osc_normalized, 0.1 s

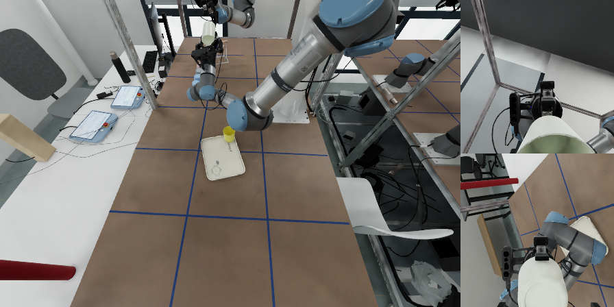R 521 -26 548, 1 84 -54, -33 -50 -80, 88. L 522 38 514, 0 -86 51, -95 17 27, 76. Camera 377 1052 914, 3 -58 -82, -100 -4 -1

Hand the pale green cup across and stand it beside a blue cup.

[0.001, 0.000, -0.003, 0.000, 0.000, 0.000, -1.00, 0.002, 0.001, -0.002, -0.001, -0.003, 0.003, 0.17]
